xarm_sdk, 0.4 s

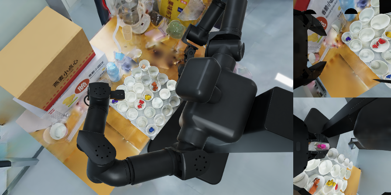R 81 -133 70, -26 70 -66, 94 34 -1, 30. L 475 166 154, 27 16 -95, -50 86 0, 108. Camera 135 281 1184, 11 -26 -96, -91 -41 0
right.set_servo_cartesian([81.5, -133.0, 70.0, -179.5, -48.5, 109.4])
right.set_gripper_position(233)
left.set_servo_cartesian([474.9, 165.8, 154.0, 179.9, 18.1, -149.9])
left.set_gripper_position(850)

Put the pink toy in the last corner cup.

right.set_servo_cartesian([82.2, -134.3, 107.3, -179.5, -48.2, 109.4])
right.set_gripper_position(280)
left.set_servo_cartesian([474.8, 165.6, 154.0, 179.9, 18.1, -149.9])
